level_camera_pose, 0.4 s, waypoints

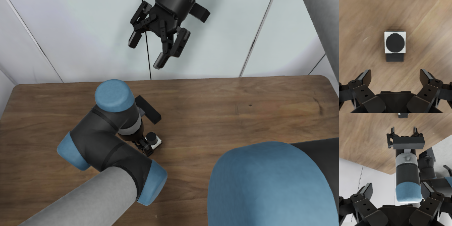R -57 363 373, -53 69 -49, 68 0 -74, 85. L -102 661 279, 5 100 4, 68 -1 -74, 85. Camera 756, 0 86 51, 100 0 0
R486591343447569451568500426085 L475665320505600504568499426085

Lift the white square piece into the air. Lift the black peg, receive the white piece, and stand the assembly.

L474663320506600504568499426085
